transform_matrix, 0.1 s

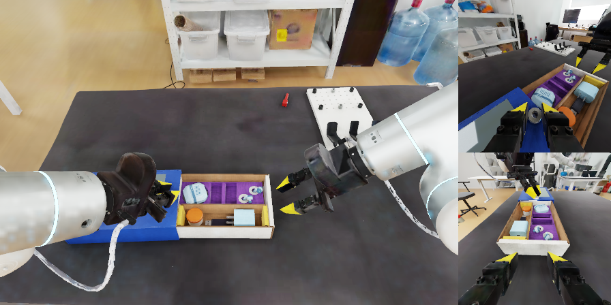R 524 -85 46, -2 74 -67, 100 2 -1, 49. L 527 162 74, 55 -51 -67, -68 -73 0, 22. Camera 173 35 595, 67 0 -75, -1 -100 -1
right matrix: -0.012 1.000 -0.022 0.524 0.668 0.024 0.743 -0.085 0.744 -0.006 -0.668 0.046; gripper: 0.049
left matrix: 0.488 -0.682 0.545 0.527 -0.456 -0.732 -0.507 0.162 0.745 -0.001 -0.668 0.074; gripper: 0.022

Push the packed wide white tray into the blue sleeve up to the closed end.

right matrix: -0.010 1.000 -0.021 0.524 0.669 0.022 0.743 -0.086 0.743 -0.007 -0.669 0.037; gripper: 0.050
left matrix: 0.489 -0.681 0.545 0.527 -0.456 -0.732 -0.506 0.162 0.744 -0.001 -0.668 0.074; gripper: 0.008
